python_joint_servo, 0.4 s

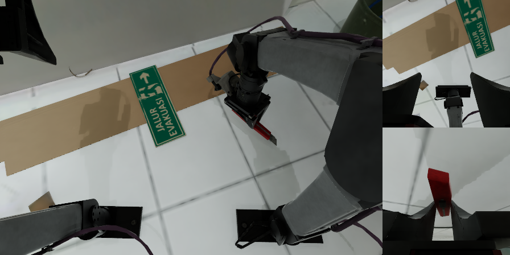R joints 15 110 74 -61 5 -30, 280 -185 52, -9 -11 -99, 72 -70 1, 25. L joints 10 85 111 -88 5 9, 270 269 327, 48 0 -88, 0 -100 1, 87. Camera 61 -9 553, 36 2 -93, 2 -100 -1
right.servo_j([0.267, 1.912, 1.285, -1.068, 0.084, -0.520])
right.gripper.move(0.025)
left.servo_j([0.177, 1.484, 1.944, -1.541, 0.086, 0.155])
left.gripper.move(0.087)

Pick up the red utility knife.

right.servo_j([0.152, 1.968, 1.394, -1.030, 0.182, -1.341])
right.gripper.move(0.000)
